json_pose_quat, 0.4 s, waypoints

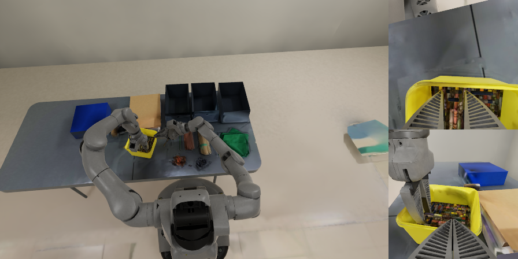R 592 211 124, 8 89 -45, 100 -9 1, 0. L 521 300 77, 3 -1 -100, 21 98 0, 35. Camera -184 -6 1325, 56 -3 -83, -7 -100 -1
{"right": {"position": [0.592, 0.211, 0.124], "rotation": [0.351, -0.627, -0.577, -0.389], "gripper": 0.000}, "left": {"position": [0.521, 0.300, 0.077], "rotation": [0.016, 0.105, 0.994, -0.003], "gripper": 0.035}}

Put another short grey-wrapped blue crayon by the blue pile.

{"left": {"position": [0.518, 0.300, 0.061], "rotation": [0.015, 0.101, 0.995, -0.002], "gripper": 0.037}}
